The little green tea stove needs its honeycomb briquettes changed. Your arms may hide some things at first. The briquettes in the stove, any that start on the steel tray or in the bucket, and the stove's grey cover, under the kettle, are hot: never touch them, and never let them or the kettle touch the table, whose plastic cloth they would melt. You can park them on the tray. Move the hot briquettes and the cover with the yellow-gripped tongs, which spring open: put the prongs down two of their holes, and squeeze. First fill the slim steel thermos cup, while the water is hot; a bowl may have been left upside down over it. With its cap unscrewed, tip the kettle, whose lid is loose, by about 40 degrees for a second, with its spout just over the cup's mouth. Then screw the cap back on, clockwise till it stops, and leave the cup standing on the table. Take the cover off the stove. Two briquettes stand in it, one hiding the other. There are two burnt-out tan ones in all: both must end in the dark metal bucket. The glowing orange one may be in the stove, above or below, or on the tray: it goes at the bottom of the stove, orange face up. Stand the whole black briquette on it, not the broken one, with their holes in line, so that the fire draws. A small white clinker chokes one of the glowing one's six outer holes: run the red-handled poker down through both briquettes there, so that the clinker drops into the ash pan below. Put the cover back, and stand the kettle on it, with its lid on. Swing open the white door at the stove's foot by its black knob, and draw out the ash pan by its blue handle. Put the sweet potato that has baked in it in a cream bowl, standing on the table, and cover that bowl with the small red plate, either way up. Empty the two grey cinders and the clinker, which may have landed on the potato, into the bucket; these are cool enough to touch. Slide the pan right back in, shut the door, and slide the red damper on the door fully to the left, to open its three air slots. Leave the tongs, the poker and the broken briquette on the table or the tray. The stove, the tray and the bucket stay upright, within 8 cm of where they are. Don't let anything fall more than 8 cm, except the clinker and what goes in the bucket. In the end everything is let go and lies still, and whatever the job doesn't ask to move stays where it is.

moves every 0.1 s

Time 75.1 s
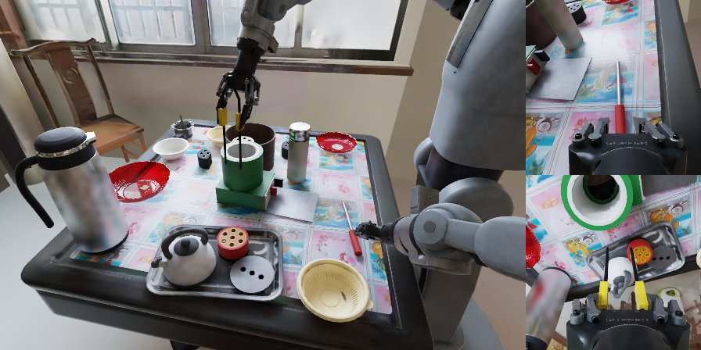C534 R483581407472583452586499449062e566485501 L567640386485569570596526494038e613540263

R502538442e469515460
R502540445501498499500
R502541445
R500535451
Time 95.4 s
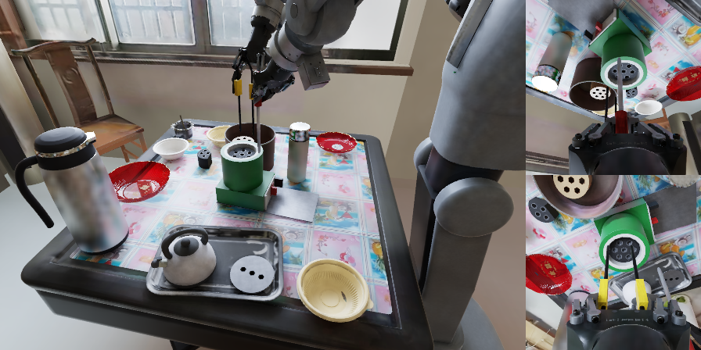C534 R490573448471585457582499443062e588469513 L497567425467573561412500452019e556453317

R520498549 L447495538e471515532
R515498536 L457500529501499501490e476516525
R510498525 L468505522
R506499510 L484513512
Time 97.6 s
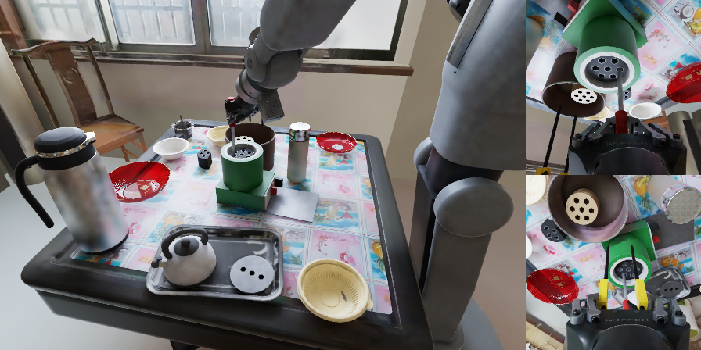C534 R496572462471585457582499442062e597470520 L482589437466571562412499452019e538470333

L500526499e489519501
L500526499e489520500
L500523499
L499518499
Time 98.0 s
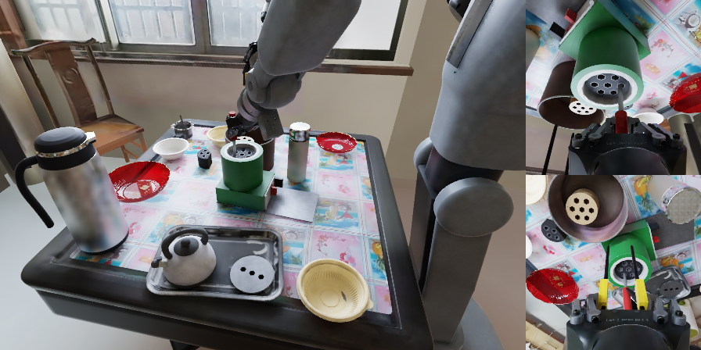C534 R496572462471585457582499442062e597470520 L482598436466571561412499452019e534476334

L499510500
L499504499
hold
hold
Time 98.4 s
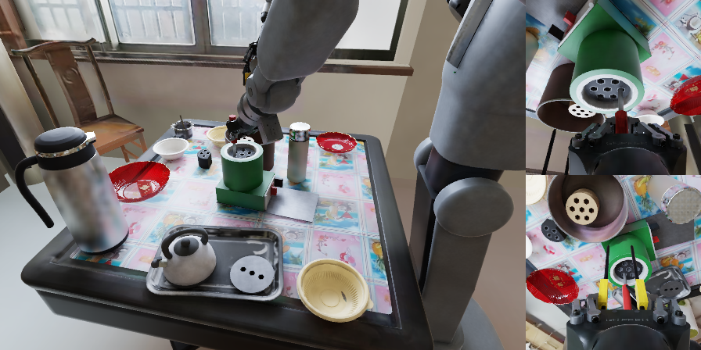C534 R496572462471585457582499442062e597470520 L482600436466571561412499452019e534478335

hold
hold
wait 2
L500489500
L500478500
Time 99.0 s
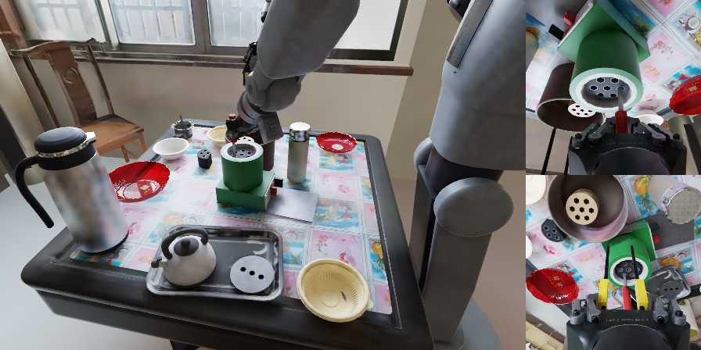C534 R496572462471585457582499442062e597470520 L481598436466572561412499452019e535476334

L500468501
L501467501
L502467501
L503467501
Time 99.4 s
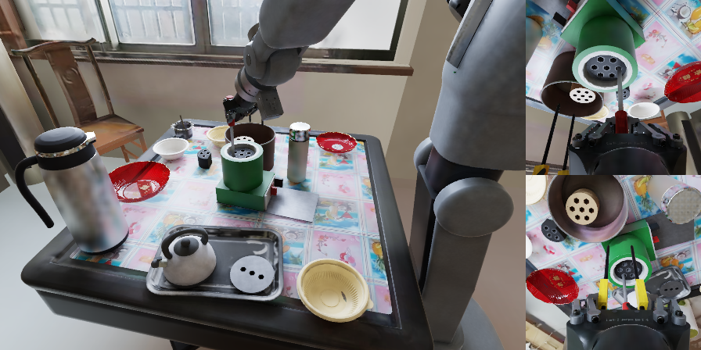C534 R496572462471585457582499442062e597470520 L481585436466571561412499452019e539468331

L503465501
L503464501
L504463500502499499490
L505461498503498498490
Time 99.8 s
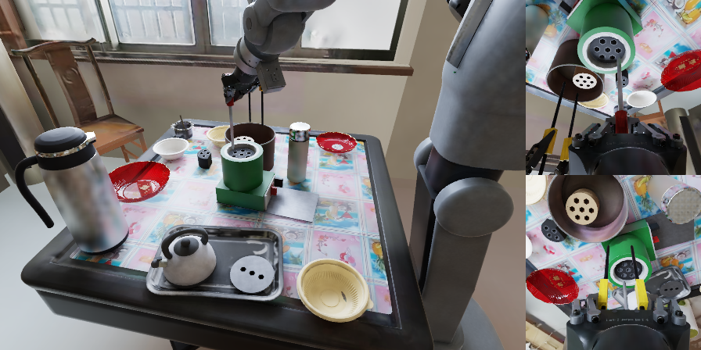C534 R496572462471585457582499442062e597470520 L481570435465571561413500451019e545462325

L510472487507494493490
L514483479512490489490e512508455
R500496486500498500500 L524494462519483482490e516523432
R500493472500497500500 L532495452525478477490
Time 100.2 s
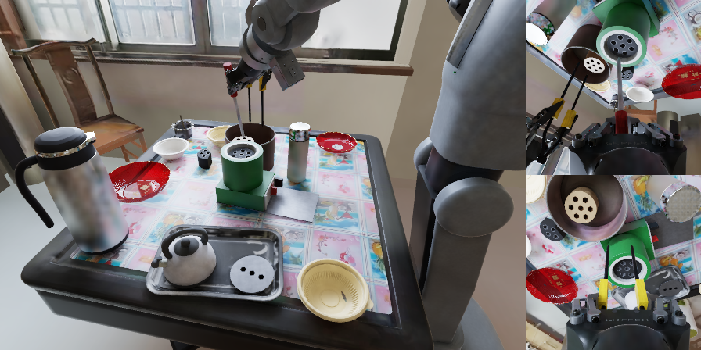C534 R496571459471585456582499443062e596469519 L486562424464563569427528437019e553467305

R500491449500495500500 L541504448526475471490
R501493436500494500500 L547511451526475468490
R503501427500493500500 L552521460524476465490
R503509428501494499500 L555530466522477463490
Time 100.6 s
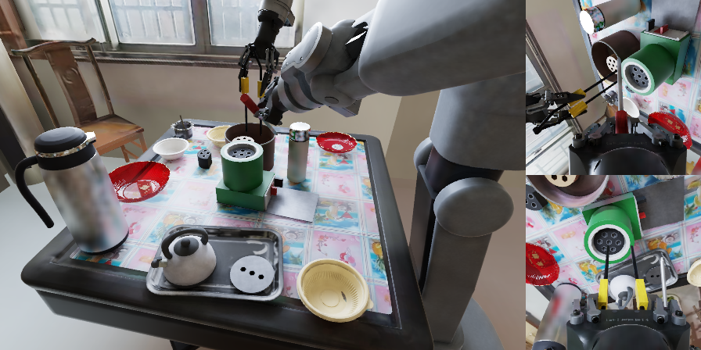C534 R495569434473585455586500449062e587467510 L503568404463553576478575438019e571487275

R504518429501495499500 L556536474519480463490
R503522429500495500500 L556540479517481464490e554571464
R504529431500496499500 L553543485514482466490e551567474
R503531433500497499500 L553545490513483467490
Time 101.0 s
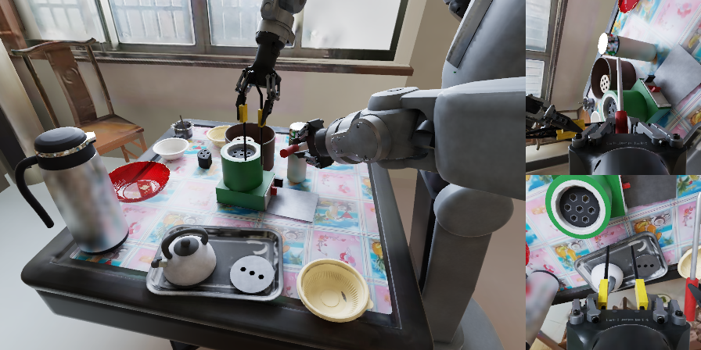C534 R496578407476585454588500453062e572470497 L524585395467553578535584458019e588510262

R502534435500497499500 L549547494509484469490
R502536436e462534467 L548550497506485470490e490490502
R502537436499498499500e464542468 L547552501502487473490e426441528
R503537435 L547555503500488474490
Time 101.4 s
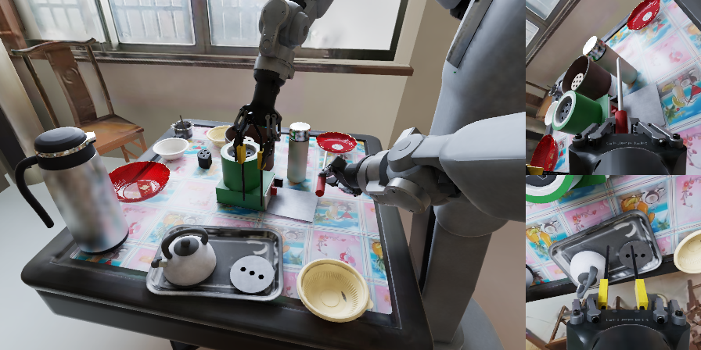C534 R496592382477585453590500456062e558483483 L541605395472558577573564478019e580508266

R502537436499498499500 L546560500497490476490e431492535
R502536437e474550461 L547560505498489475490
R500536450500499500500e480569480 L537552507498491479490
R502536460 L532547506499492482490
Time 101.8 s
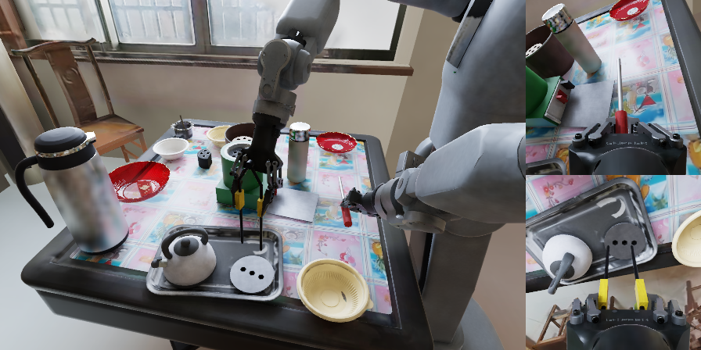C534 R496607362477586454591502458062e549502471 L558627396482568571593536489019e557511279

R502529477 L520540504499494489490
R504522487497500498500 L513535502499497493490
R500511496 L506532502500498496490e473517531
R501504498 L503532501e472516534
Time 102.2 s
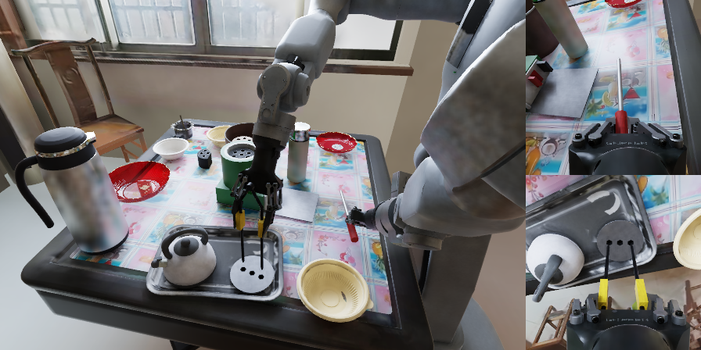C534 R497614357478585452591500458062e548517471 L562641398485569570596527494019e547520289

L502528499
L502523498
L500512500500500499518e489505516
L500503501500500499518e491499513
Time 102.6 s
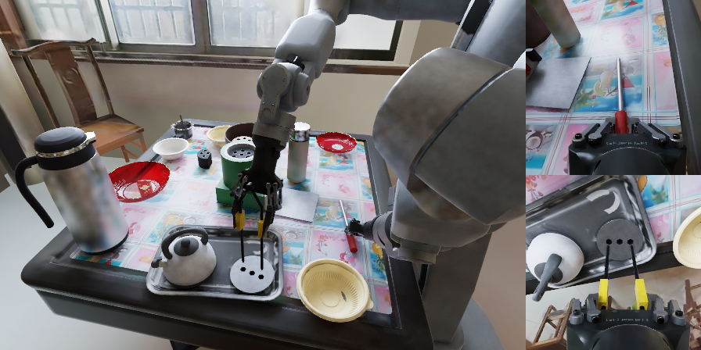C534 R497614357478585452591500458062e548517471 L563649397486570570596526493025e541524296

L499499501500500500516
L500499500500499500506
hold
hold
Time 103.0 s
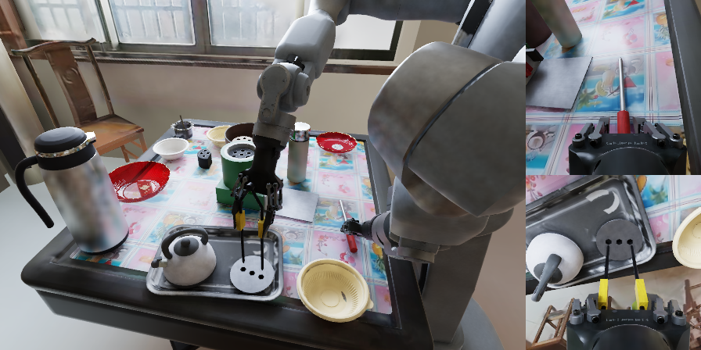C534 R497614357479585452591500458062e548518471 L562649397485570570596526493035e541523297

hold
L502490500
L502480498
L502471498e501472496
L502467498e502469495
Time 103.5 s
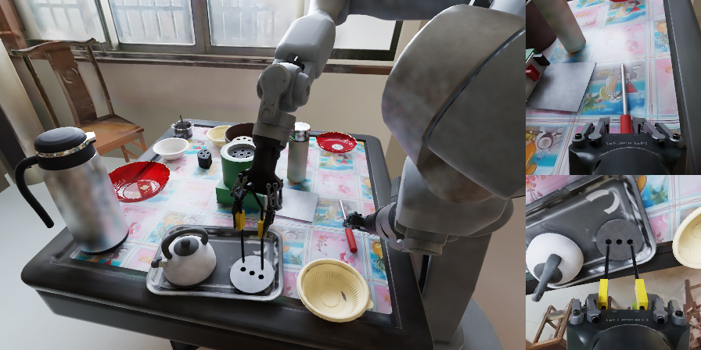C534 R497614357479585452591499458062e548518471 L562641396485570569596526494035e542517295

L502473499
L503481499
L502491499
L501496501
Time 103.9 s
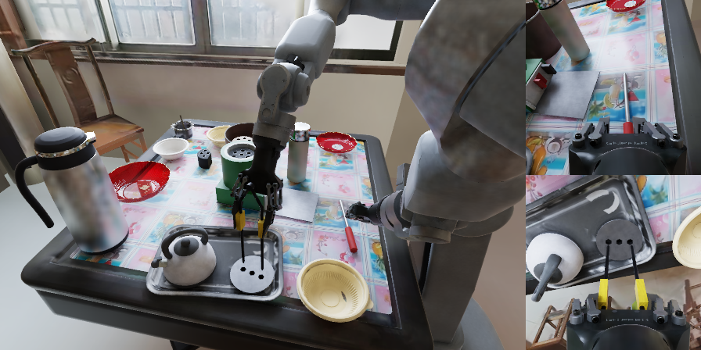C534 R497614357479585452591499458062e548518471 L563635396485570570596526494035e543510293

hold
hold
R499505499501501500500
R498510497
R499512497
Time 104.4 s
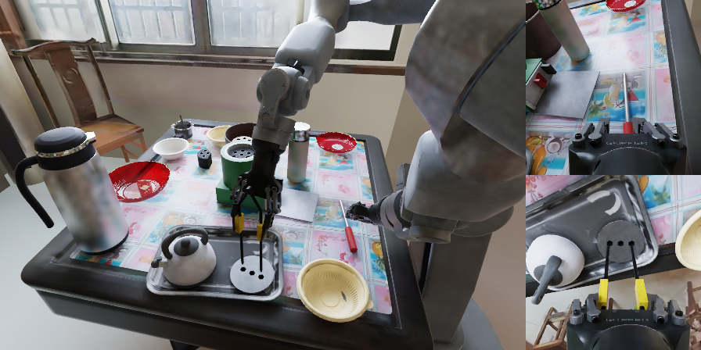C534 R497617357478586453591500458062e548523470 L563635396485570570596526494035e543510293

R500510498
R500509499
R500510499
R501510500
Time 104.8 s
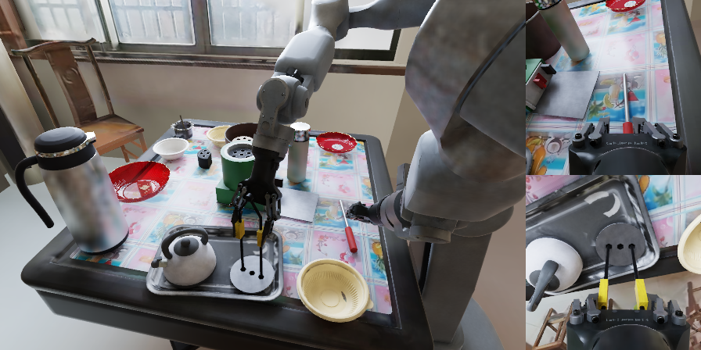C534 R497621357478586453591500457062e549528470 L563634396485570570596526494035e543510293

R500509500
R500505499500500501483
R500502499500500501483
R501502500501500500486
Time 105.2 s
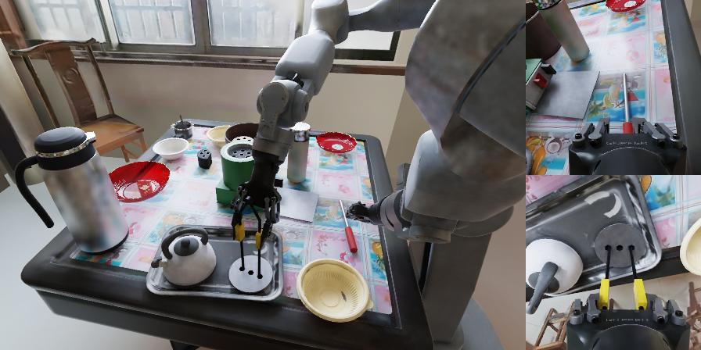C534 R496622356477585453590501457059e549529470 L563634396485570570596526494035e543510293

R501502500500500500486
R502502500500500500486
R501489502e498485502
R501475503
